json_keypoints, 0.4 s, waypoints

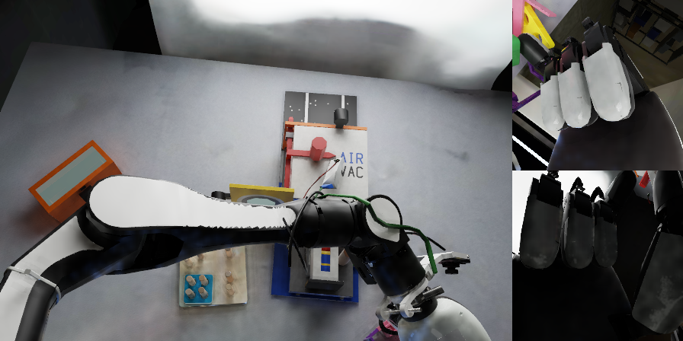R 398 -306 245, -9 66 -74, -92 -35 -19, 18, tips 46 93 67, 49 49 71, 28 75 5, 41 72 -10, 52 72 -28. L 246 -213 48, -28 7 -96, -69 -71 15, 21, tips 36 -94 72, 37 -47 74, 22 -73 10, 36 -72 -4, 50 -71 -18. Camera 163 20 731, 40 9 -91, 21 -98 0
{"right": {"points": [408.7, -385.3, 334.3, 414.9, -299.1, 248.9, 380.2, -312.2, 241.5], "thumb": [46.5, 93.4, 66.5], "index": [49.5, 49.1, 70.8], "middle": [28.0, 74.7, 4.9], "ring": [41.3, 72.3, -9.6], "little": [52.3, 71.8, -27.6]}, "left": {"points": [280.1, -220.8, 162.7, 232.3, -227.4, 50.9, 260.4, -198.3, 44.7], "thumb": [35.8, -94.2, 72.0], "index": [36.9, -46.7, 74.0], "middle": [21.5, -72.9, 10.3], "ring": [35.7, -72.0, -3.5], "little": [50.5, -70.6, -17.6]}}

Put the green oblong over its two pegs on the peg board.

{"right": {"points": [408.7, -385.5, 334.4, 417.4, -298.3, 249.5, 377.4, -313.4, 241.1], "thumb": [46.5, 92.9, 66.3], "index": [49.4, 49.7, 70.5]}, "left": {"points": [279.2, -221.5, 162.4, 238.2, -220.3, 49.2, 252.1, -206.2, 46.1], "thumb": [36.3, -86.9, 69.4], "index": [36.8, -54.1, 71.0]}}
